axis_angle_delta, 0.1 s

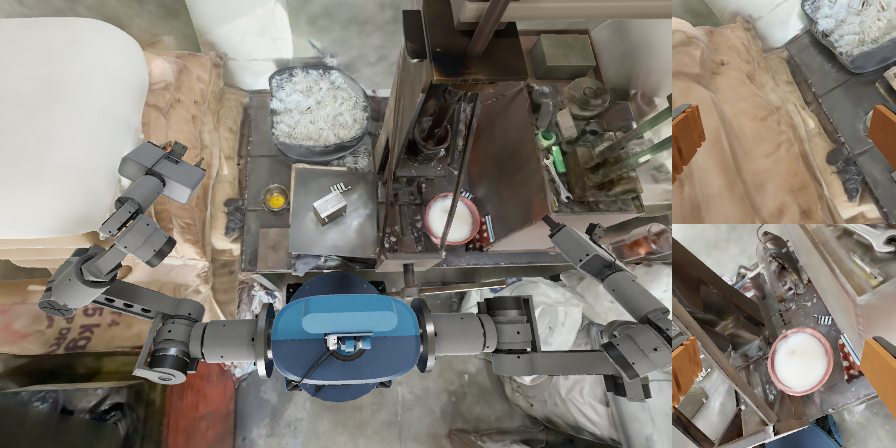R 219 -481 506, 78 3 -62, -31 -84 -44, 68. L 417 360 512, 76 -3 -64, -36 -84 -40, 68. Camera 17 27 1223, 30 -2 -96, -3 -100 1

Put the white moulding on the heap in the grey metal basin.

right position: 0.0 0.0 0.0
left position: -1.6 -3.7 1.7; rotation: 0.01 1.00 0.00 2.5
